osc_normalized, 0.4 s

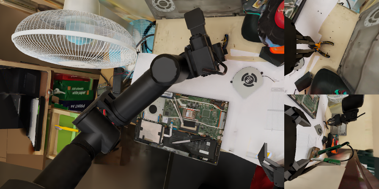R 247 -223 104, 94 17 -29, 19 -98 2, 107. L 446 18 55, 14 5 -99, 44 -90 2, 19. Camera 325 -144 855, -5 44 -90, 18 -88 -44

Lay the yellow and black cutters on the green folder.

[0.000, 0.000, 0.000, 0.000, 0.000, 0.000, -1.00, 0.017, -0.032, -0.012, 0.014, 0.031, -0.020, 0.63]
